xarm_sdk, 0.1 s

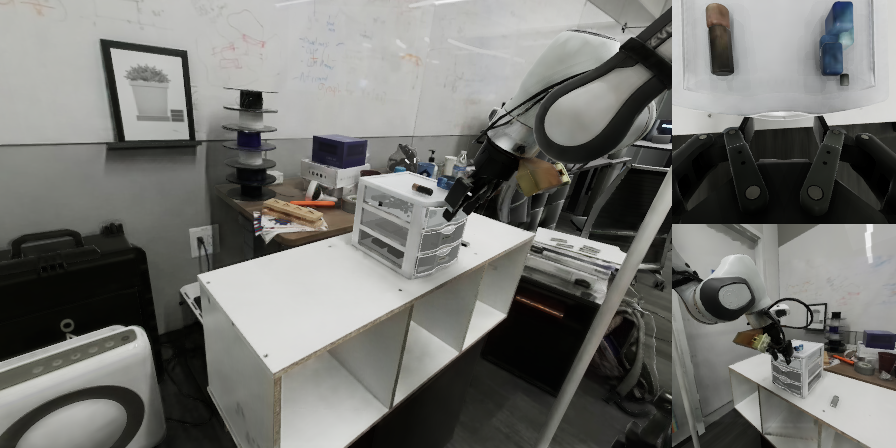R 602 -73 143, 41 -5 -91, -3 -100 4, 64. Camera 272 529 359, 71 -60 -38, -62 -78 8
arm.set_servo_cartesian([601.9, -73.1, 143.3, 177.2, -24.2, -0.5])
arm.set_gripper_position(614)

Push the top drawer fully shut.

arm.set_servo_cartesian([594.5, -73.4, 139.3, 177.5, -23.9, -0.6])
arm.set_gripper_position(668)
